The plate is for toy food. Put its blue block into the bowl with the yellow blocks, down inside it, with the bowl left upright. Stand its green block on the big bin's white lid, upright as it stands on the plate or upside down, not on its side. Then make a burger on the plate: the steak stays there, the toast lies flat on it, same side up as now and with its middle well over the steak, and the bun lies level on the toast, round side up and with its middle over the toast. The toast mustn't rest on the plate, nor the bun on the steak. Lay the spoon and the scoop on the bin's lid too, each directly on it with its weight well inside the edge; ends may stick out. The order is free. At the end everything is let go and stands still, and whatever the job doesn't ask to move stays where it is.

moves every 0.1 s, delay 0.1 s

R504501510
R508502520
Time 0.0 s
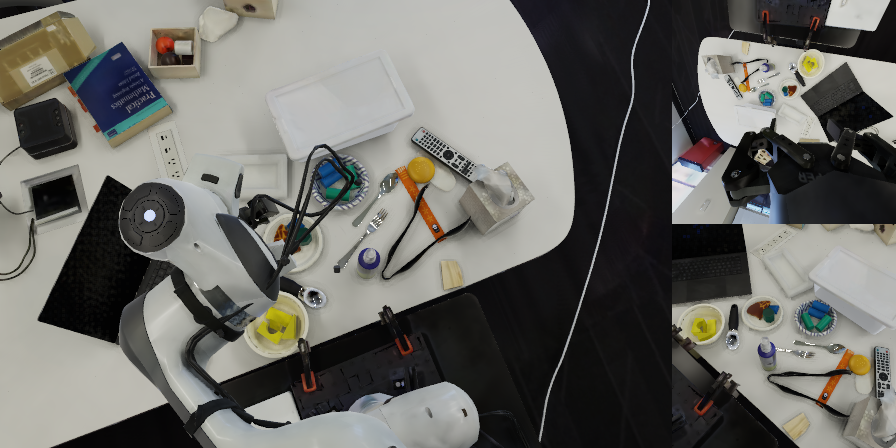C574 R464721309509597521414518453088e531652200

R516513538499501501500
R523523554498500501500
R525544560497500501500
R525561560496500501500
R520576551495500500500
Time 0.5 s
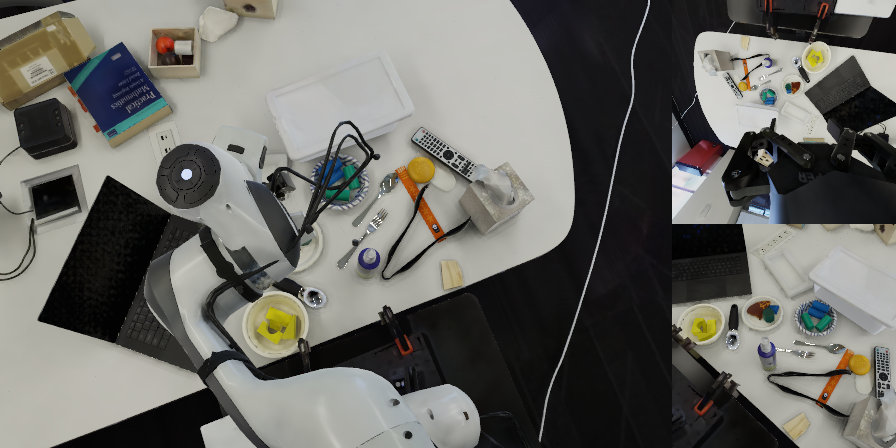C574 R470729322507598519412515454088e528649208

R517583543495500500500
R513587534495500501500
R511588529496501501500
R510589524496501501500
R509589521496501501500
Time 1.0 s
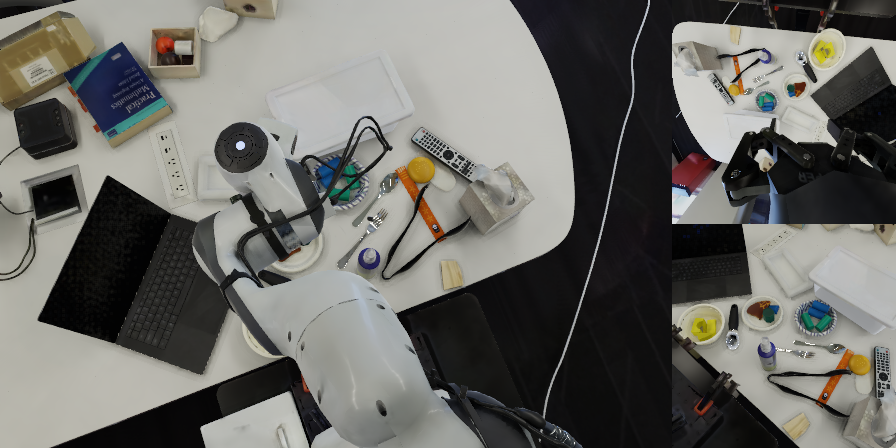C574 R475760335505599512411510456088e520646231

R507590518495501502500
R506591517495501502500
R506593515495501502500
R505594515496501501500
R503594515496501501500
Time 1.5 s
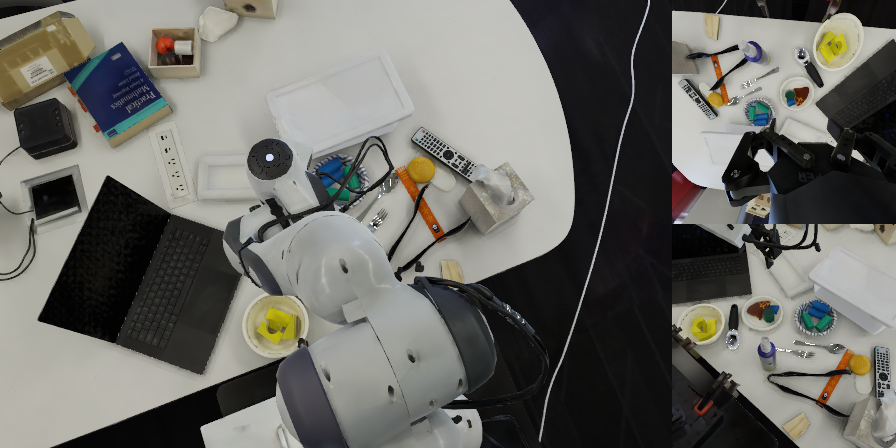C574 R477794339502600506410504457088e513651258

R501595516496501501500
R500592516497502501500
R499590515497502501500
R499575514
R498561513
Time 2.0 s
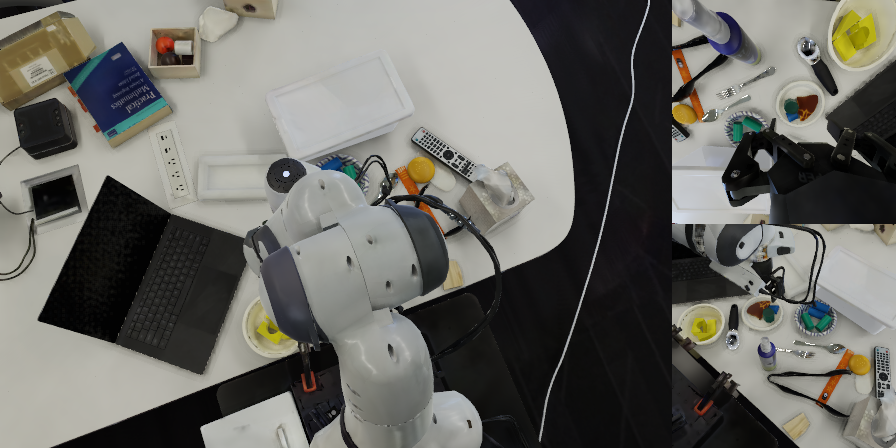C574 R479828339500600500409500458088e506667284

R498537513
R498518512
R499505511
R499499510
R500498507
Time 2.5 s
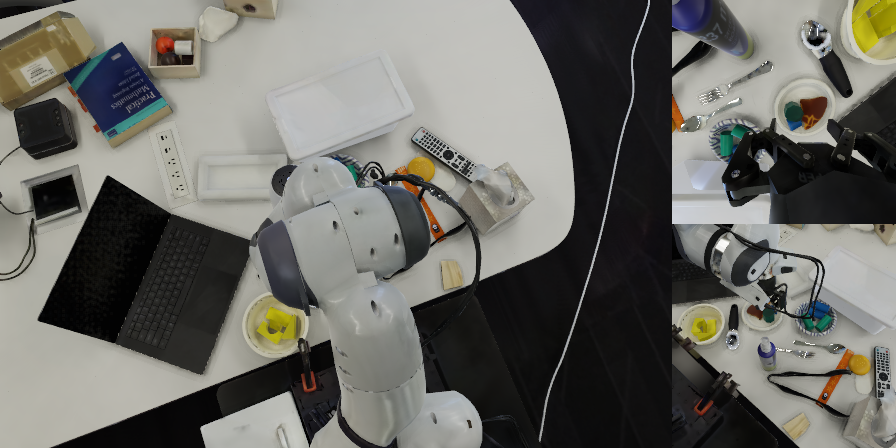C574 R478840342500600499409499458088e503677294

R500500502
hold
R501501498
R501501498
R502501498
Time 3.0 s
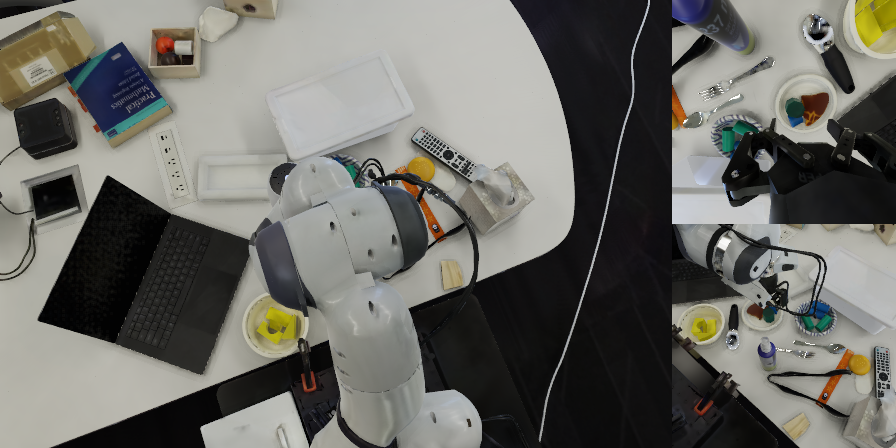C574 R478840343500600500409500459088e502677294

R501501498
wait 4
R502507499500504500476
R503514499500509500476
R503524500500515501479
R500532502501520501489
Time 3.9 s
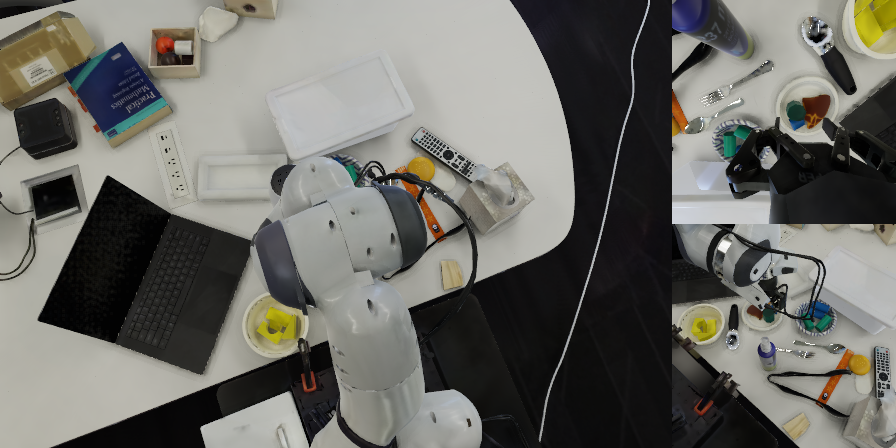C574 R479842342501600499407501463071e502679294

R498534504501517501500
R497534505501512501500
R496528506501508501500
R497523507501505501500
R497515508502503501500
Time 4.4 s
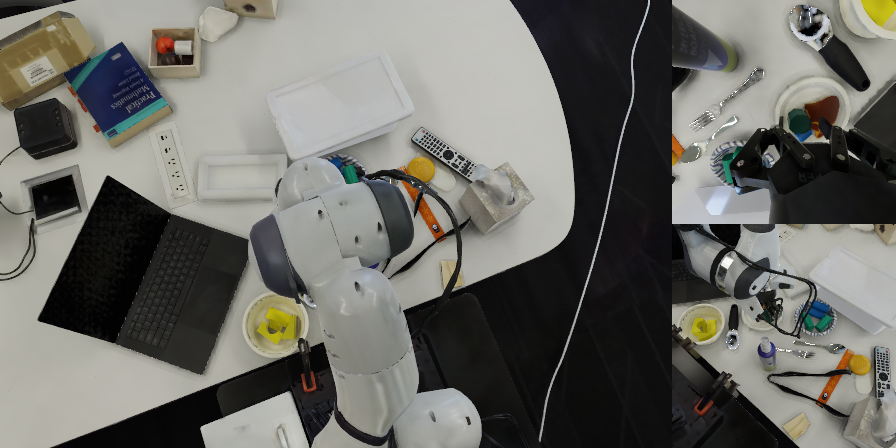C574 R480852341501600498403500478065e499687299

R497509507502502501500
R497504506
R498502506
R498501505
R499501504
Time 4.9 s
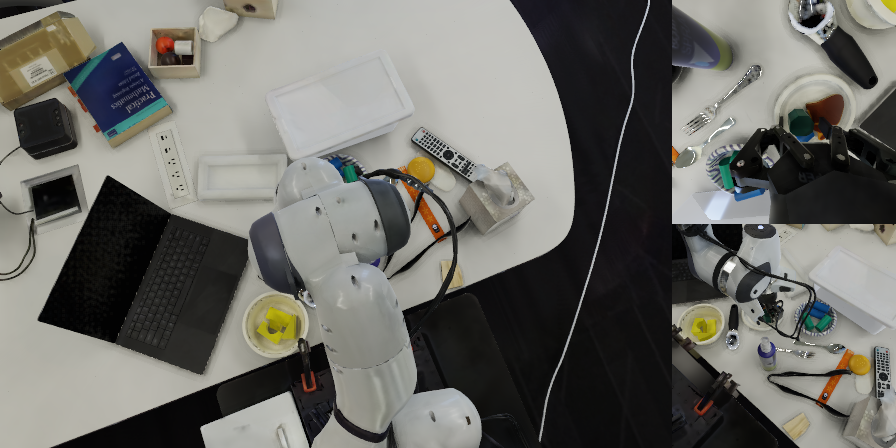C574 R479855342500600499402500479065e499690300

R499501502
hold
hold
hold
hold
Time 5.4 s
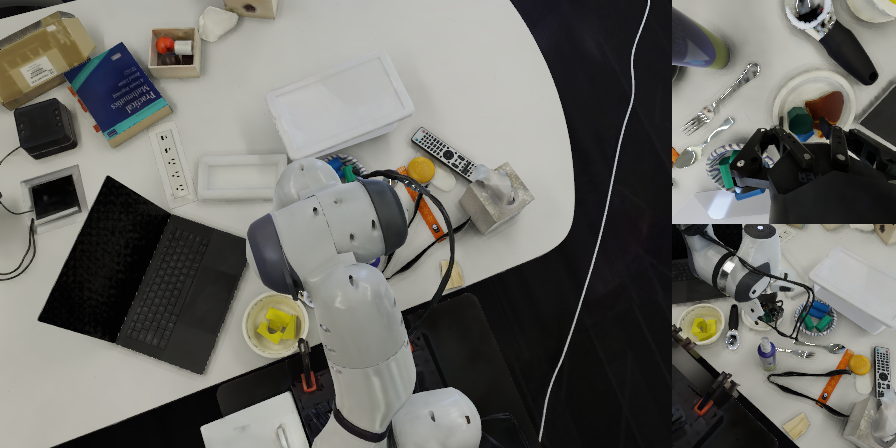C574 R479855343500600500402500480065e498690300

hold
hold
hold
R500500500500500500460
R500500500500500500460
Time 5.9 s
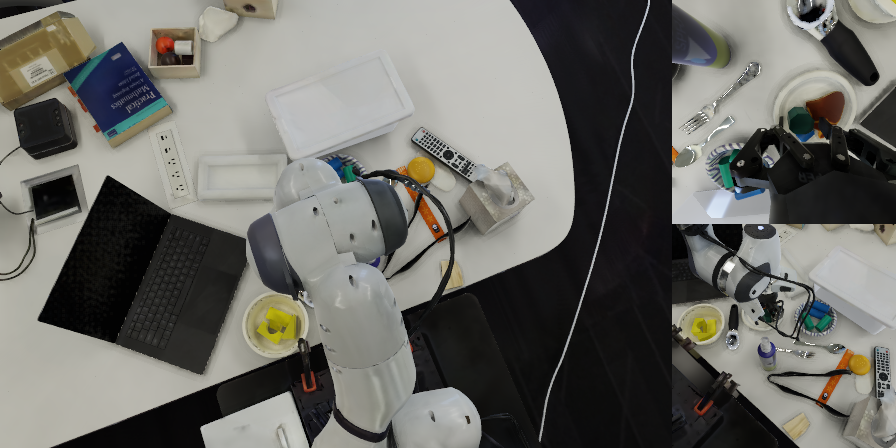C574 R479855343500600500402500480063e498690300

R500500500500501500460
R500500500500501500460
R500500500500500500460
R500500500500500500460
R500500500500500500460
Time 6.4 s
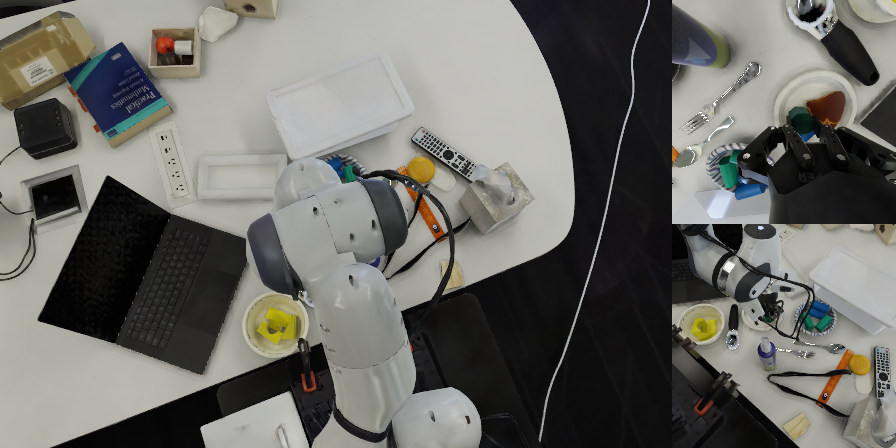C574 R479855343500600500402500480041e498690300

R500500500500500500460
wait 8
R500489500
R500479499
R502457502
R504437503
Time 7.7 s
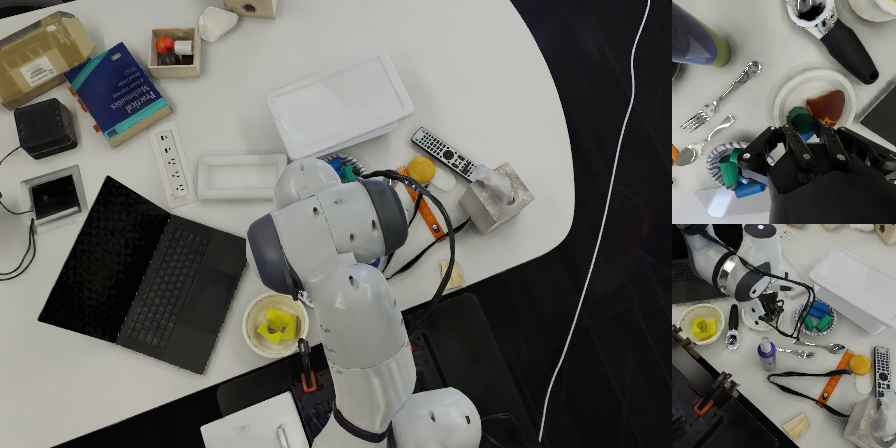C574 R479854344500600501402500480041e499688299

R514421512
R524411519
R535416531
R542425539
R545441548
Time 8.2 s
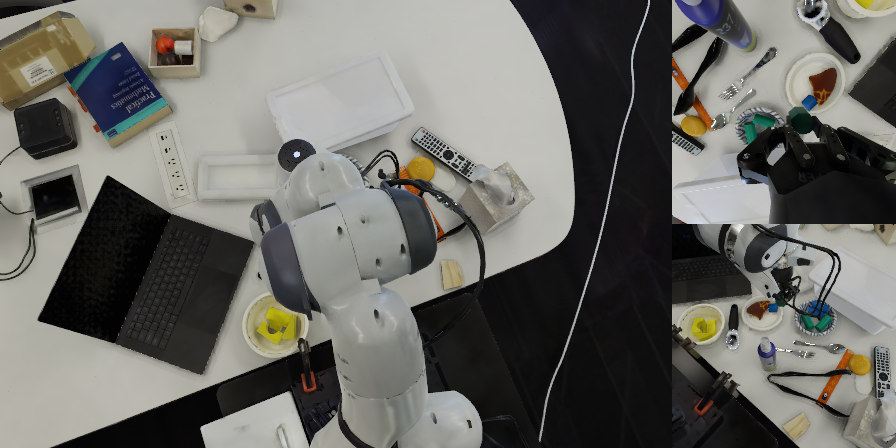C574 R484830356501600502402501480041e506674292

R545455555
R543468562
R541476566497499501490
R541484570497499502490
R540491573498500502490
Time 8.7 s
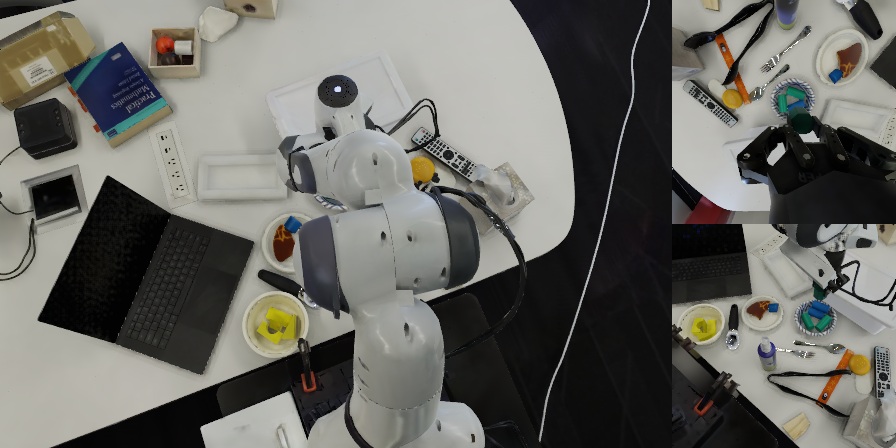C574 R503813378502600502402502480041e516671290

R541497576498500502490
R542501578498500502490
R543504580498499502490
R544507582498499502490
R540518575498500502490
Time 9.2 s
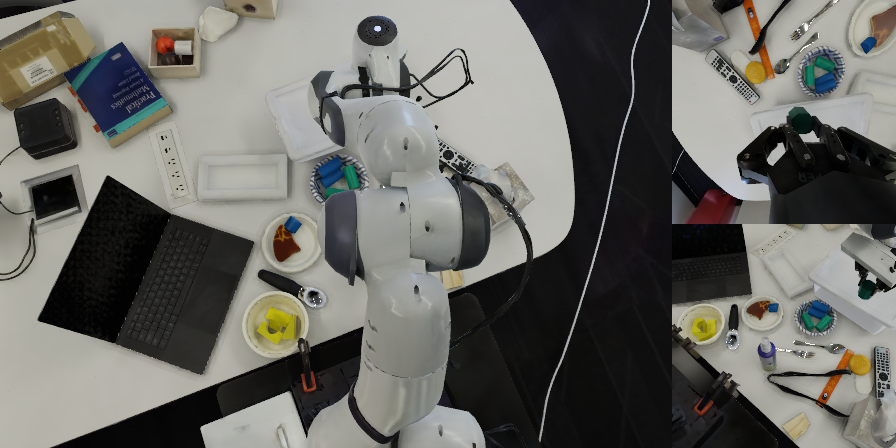C574 R521809405502600502402502480041e523684300

R535529568
R523538549
R514542533
R506537520
R503528512
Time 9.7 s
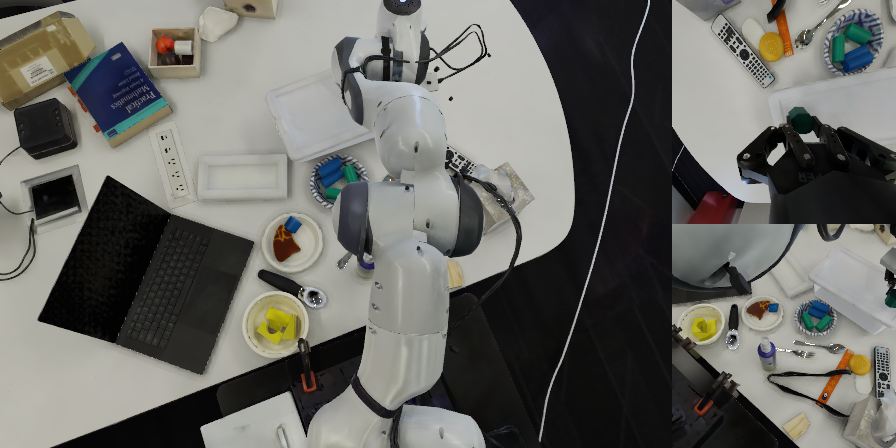C574 R531819423502600501402502480041e527707310

R503514508
R502503506
R502499504
R502501501
hold
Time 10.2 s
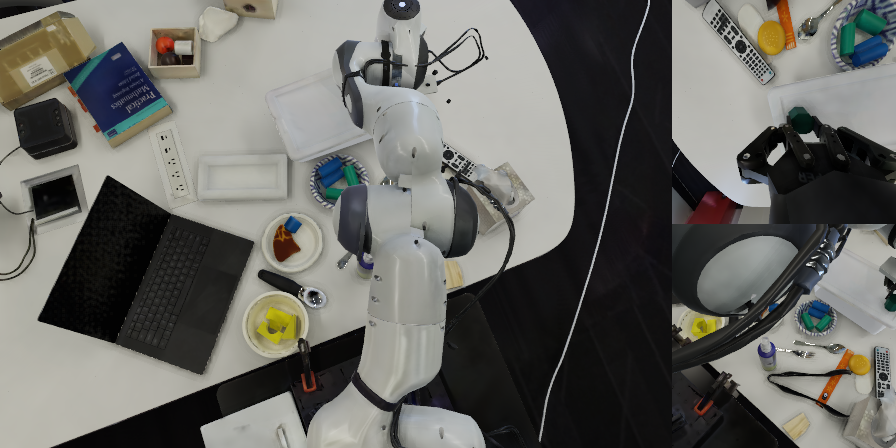C574 R531825425501600502402502480040e527715312

hold
hold
hold
hold
hold
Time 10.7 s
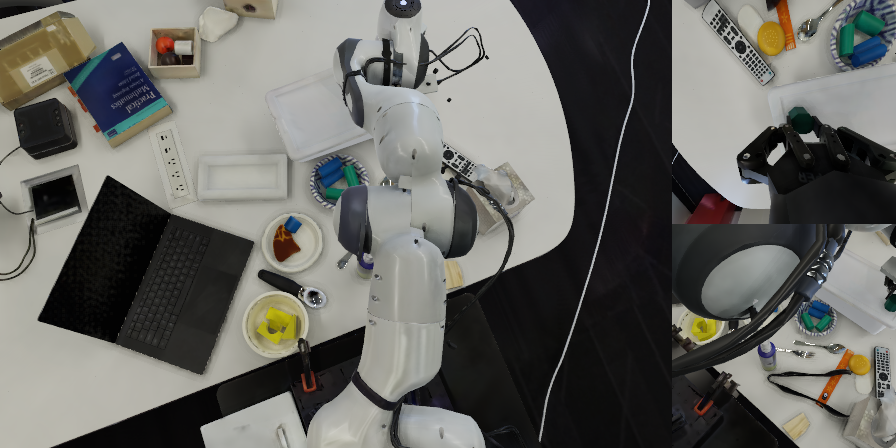C574 R531825425501600500402501480040e527716312

hold
hold
R499500499500500500520
R499499499500500500520
R499499499500500500520
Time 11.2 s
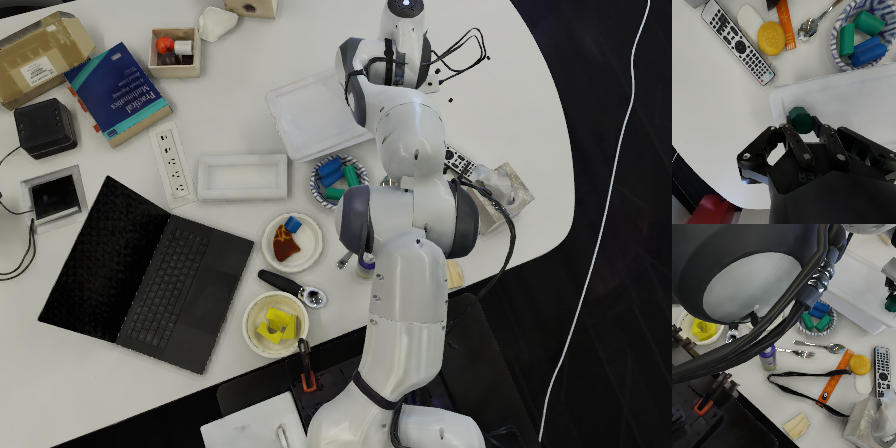C574 R532825425500600500402500480044e528716312

R500499499500500500513
R500499499
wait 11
R500488499
R500476498
R491463485500502500500
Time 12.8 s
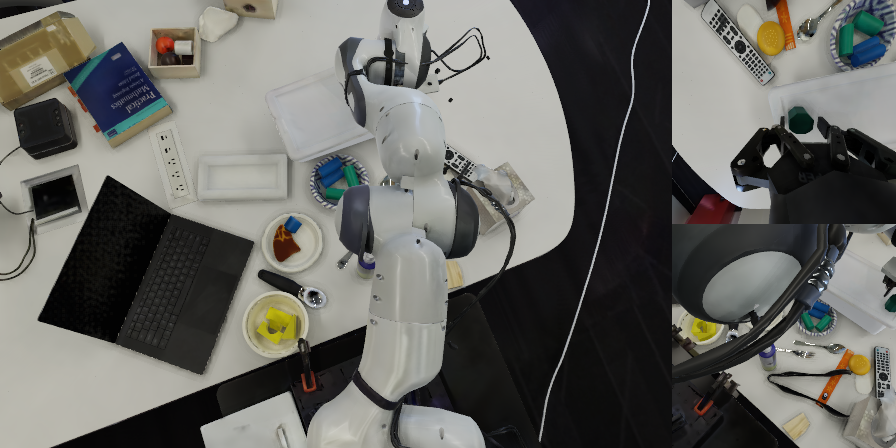C574 R532824425500600501402500480061e528714312

R481455470500505500500
R466463447500511501500
R455474428501516501500
R449488413501520501500
R447503396498523501500
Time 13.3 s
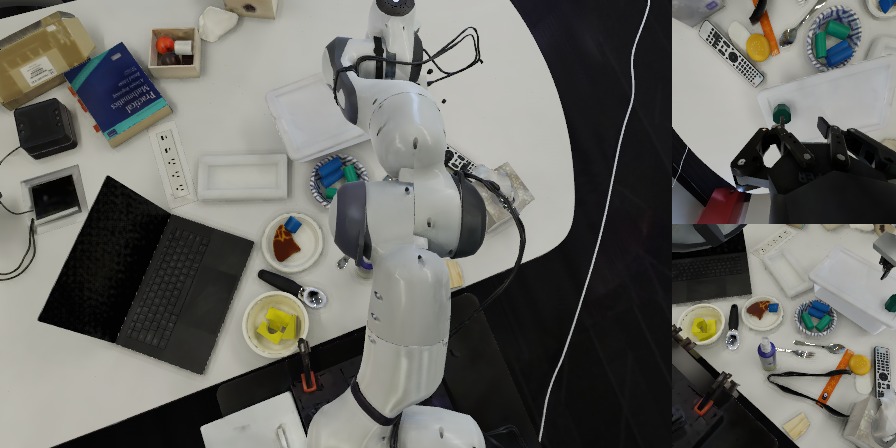C574 R522809420498600506401499489061e525695306

R449518382496525502500
R453525379496527502500
R457523388498528501500
R458514402501529501500
R457511415503528501500
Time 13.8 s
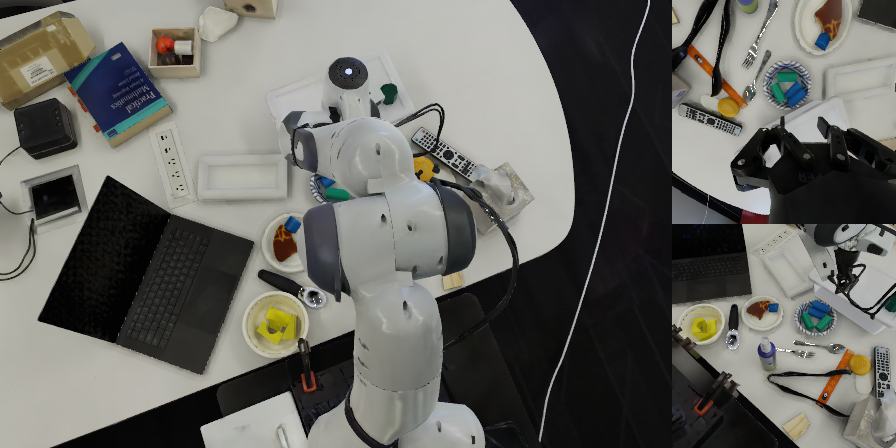C574 R499816384495600505402494519061e515675294

R456513422504528502500
R457524431504527502500
R458534437504526502500
R465548454503523502500
R470560470503521502500
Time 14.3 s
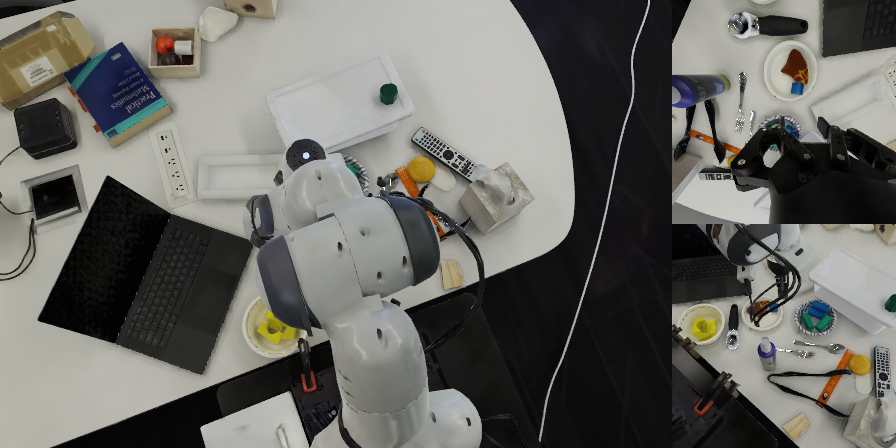C574 R480826353494599509413490548061e503671288

R481561490503516501500
R488558504502511501500
R492541513502507501500
R493525518502505501500
R492512518502504502500
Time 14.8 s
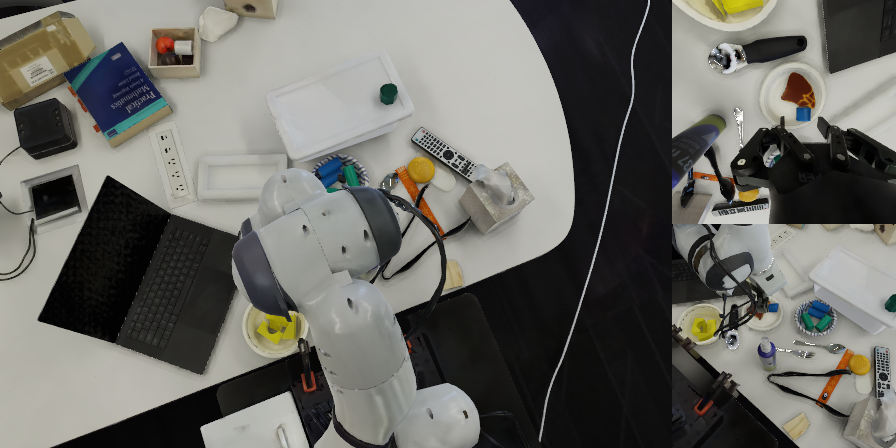C574 R475844344495599510420490560061e495681293

R492506517502503502500
R493504515502503502500
R494504514501503501500
R495505511
R496505507
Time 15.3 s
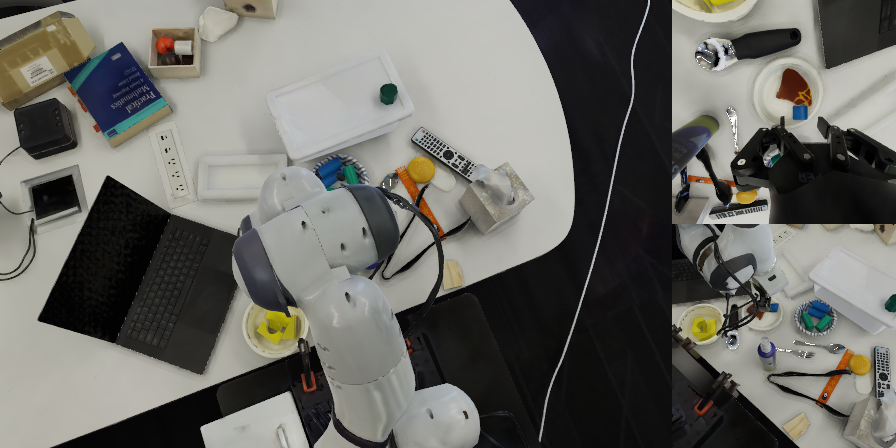C574 R474845347494599512422488561061e494683295

R498505502
R499503500
hold
R500498498
R500498498
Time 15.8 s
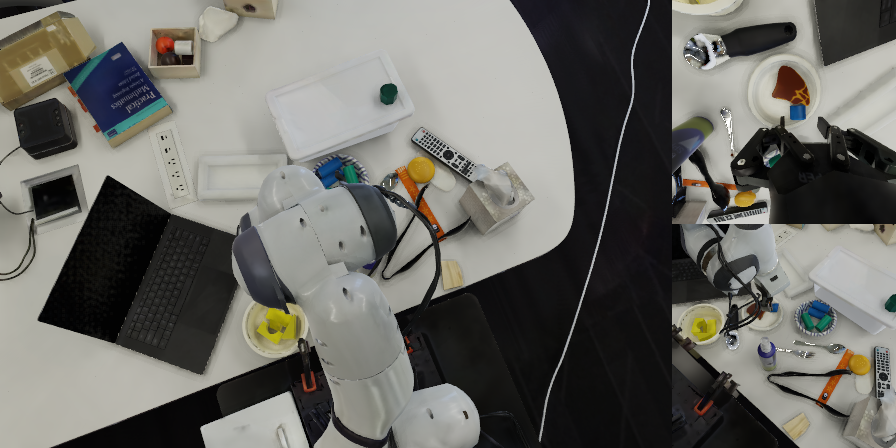C574 R473847349494599512423488562061e494685296

R500498498
R500498498
R500498498
R500497499
R500497499
R500497499
R501497500
R501497500
R502498500
R502498499
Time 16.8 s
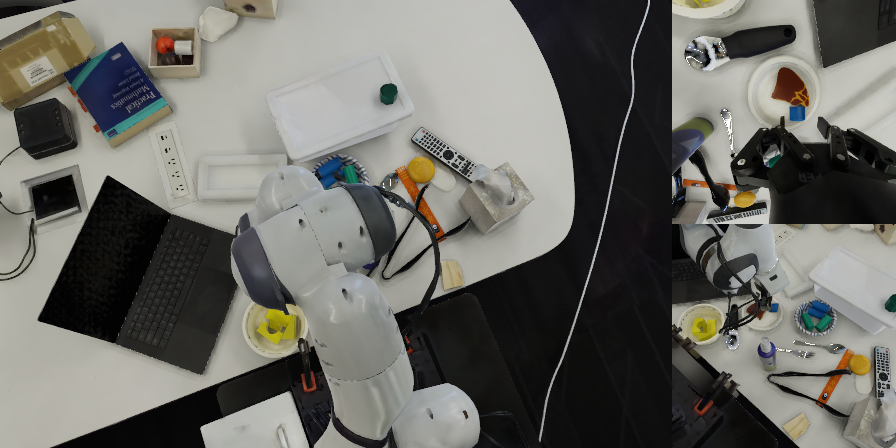C574 R473846349494599512423488562061e494685296

R502499499
R503500499
R503500499
R502500499
hold
hold
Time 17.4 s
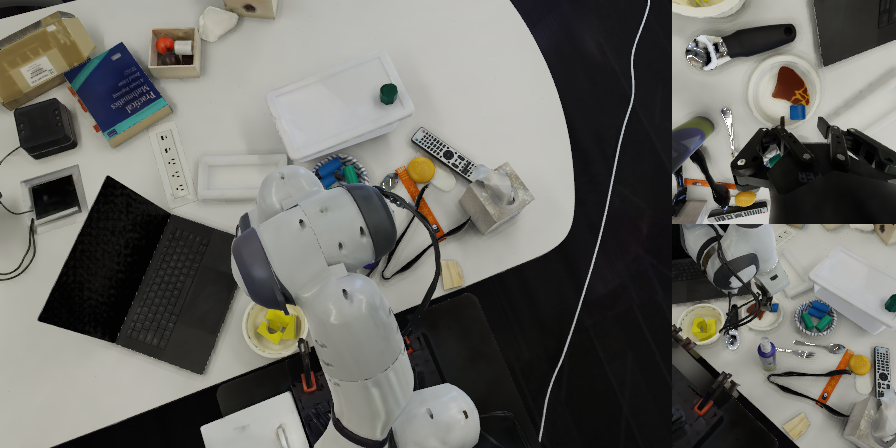C574 R473846349494599512423488562061e494685296

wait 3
R500508502501498500487
R499516504501497500487
R498526507501495500490
R497534510501493501500
R496537513501494501500
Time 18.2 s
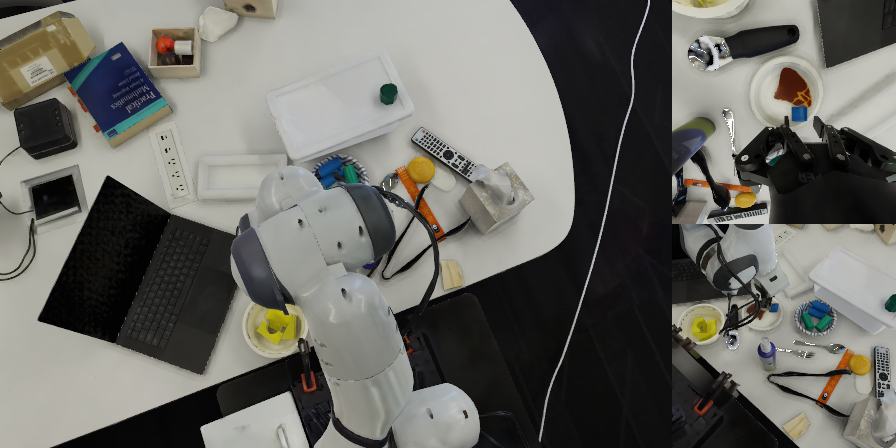C574 R473848348494599511422489561047e493686296

R496536515502495501500
R495530515502496502500
R495525514502497502500
R496518512502497502500
R496514511502497502500
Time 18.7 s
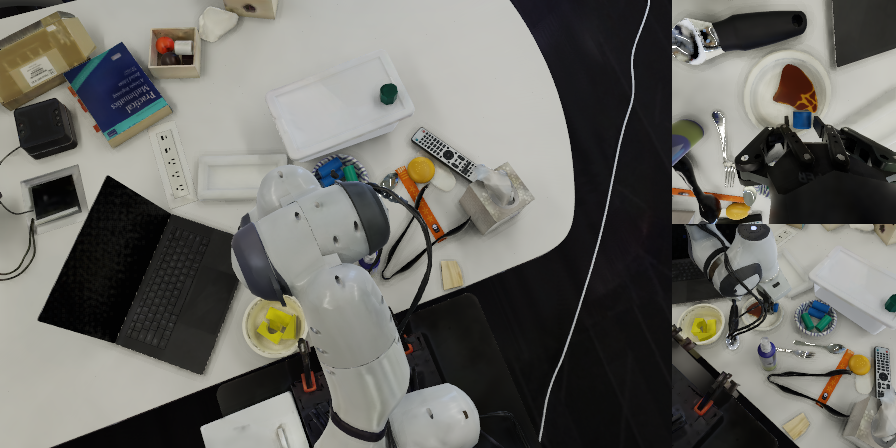C574 R473855349495599510420490559047e492693299

R497512510502497502500
R497511509502498502500
R497511508502498502500
R497511508502498502500
R497510507501498502500
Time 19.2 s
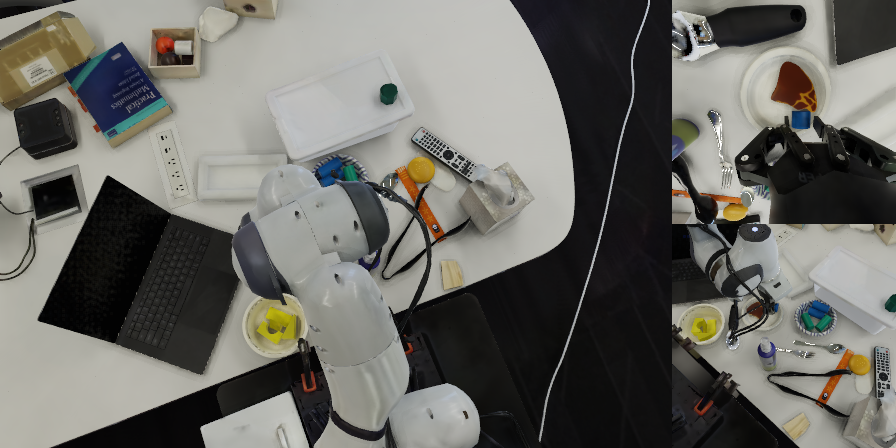C574 R473856350495599511419489558047e492694300

R497508504
R498504503
R498501501
R498499500
R499498499
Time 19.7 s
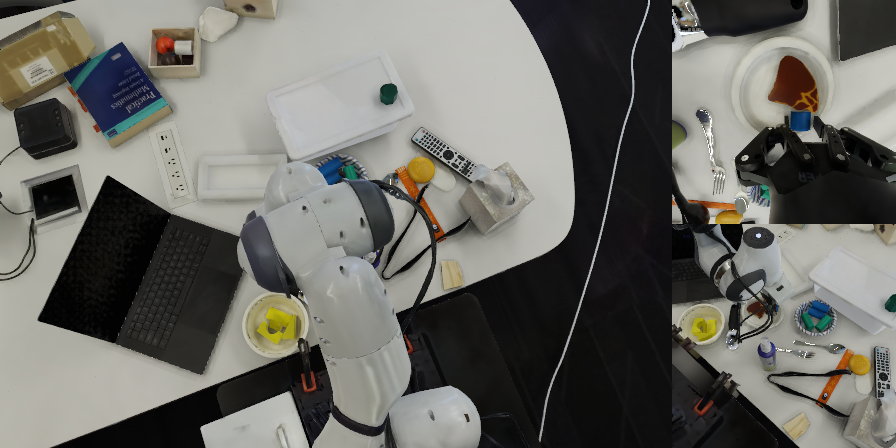C574 R473859352493599511419487557047e494697302

R499498498
R500498498
R501498498
R501498498
R501498498
R501498498
R501498498
R501498498
R501498498
R501498498
R501498498
R501498498
R501498498
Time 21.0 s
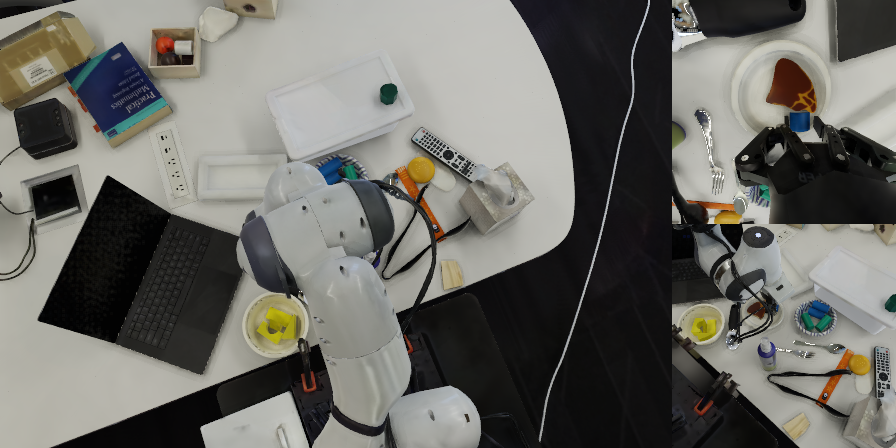C574 R472859352492599511419487557047e494697302

hold
hold
hold
hold
hold
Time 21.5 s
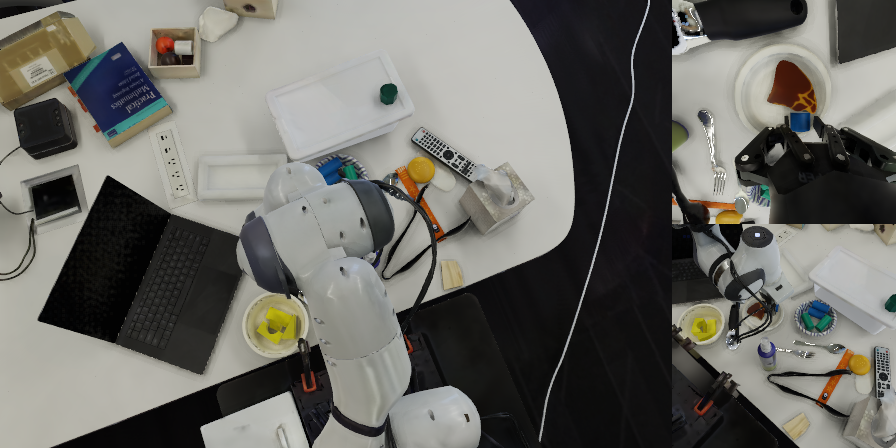C574 R472858351493599511419488557047e494697302

hold
R500500502501500500460
R501500501500500500460
R501501501500500500460
R501501501500500500465
R501501501500500500466
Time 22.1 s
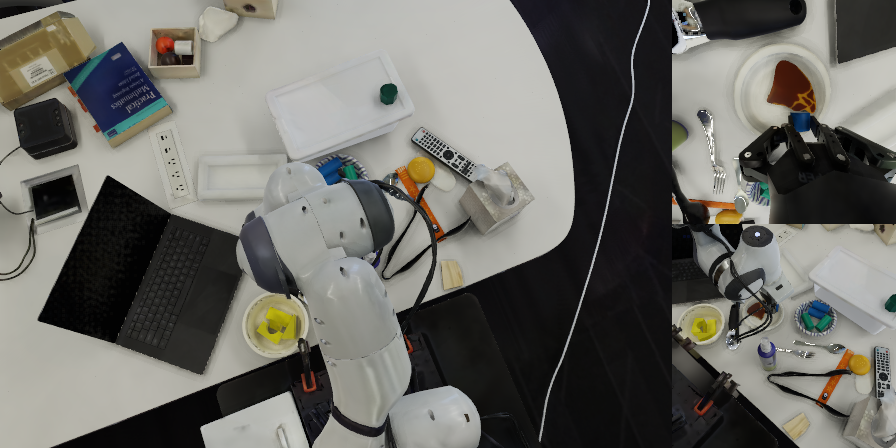C574 R472858351493599511419487557035e494696302

R501501501500500500466
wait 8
R500490499
R501480497
R501463484499499498490
R501448470497499497490
R498445445494496493490
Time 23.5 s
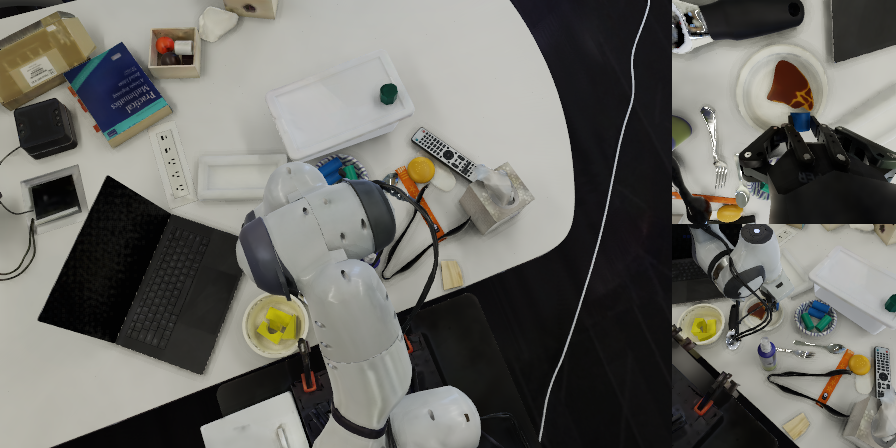C574 R472854351493599512418488556035e493693299

R495447425491495490490
R491458409489494487490
R489468402488494485490
R489479402489494485490
R491486405490494485490
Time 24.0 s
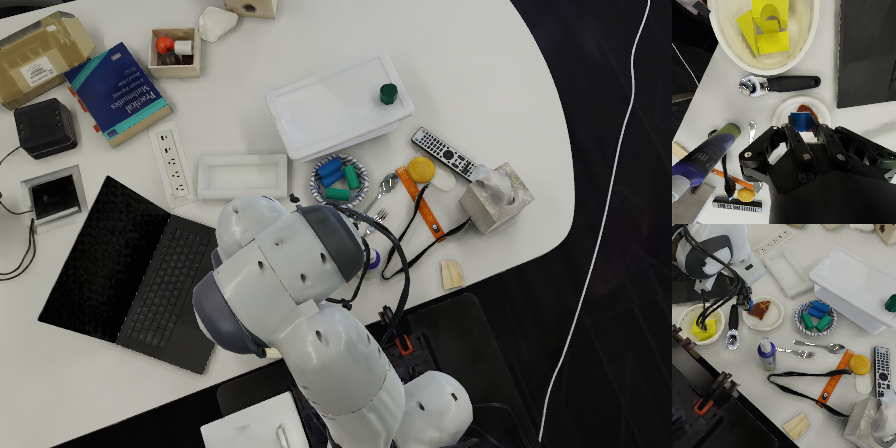C574 R469841324507600499412507547034e482676282

R493500417492495487490
R495512428494496490490
R499523454497499494490
R502531476499501496490
R502532492
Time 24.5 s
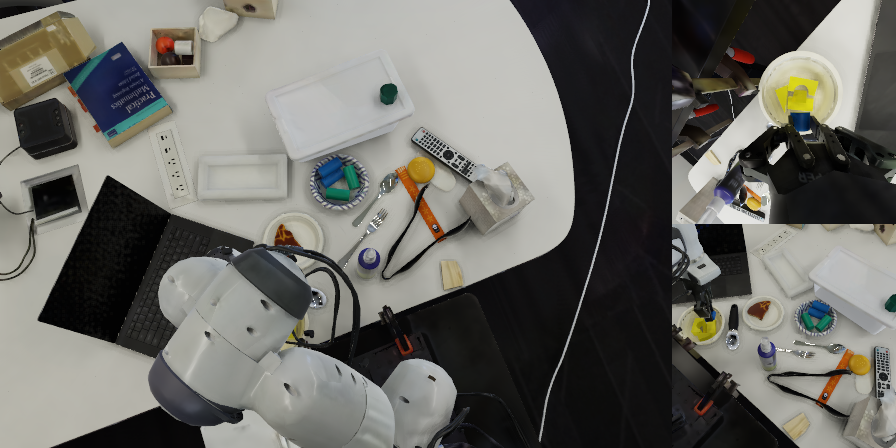C574 R466843295522597490411524538034e470674266

R499531500
R494524503
R492517503501503502490
R491511503501503502490
R491507502500503502490
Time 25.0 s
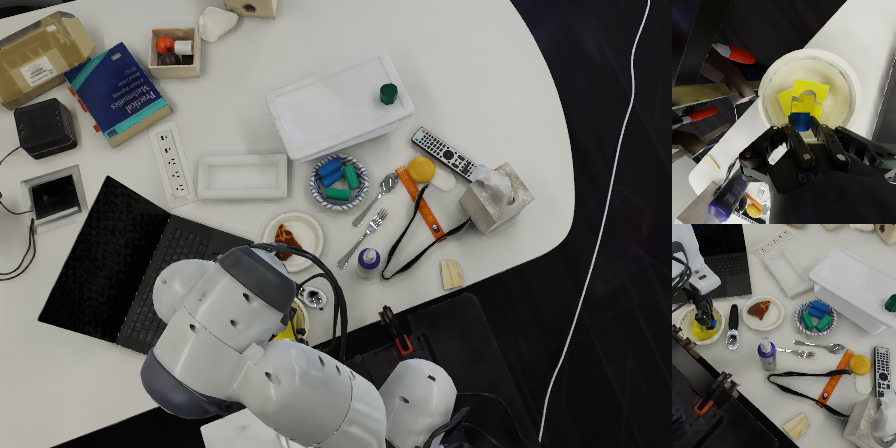C574 R468850294525596490411526537034e466680268

R492506501500503502490
R492506501500503502490
R494505501
R496504501
R498503500
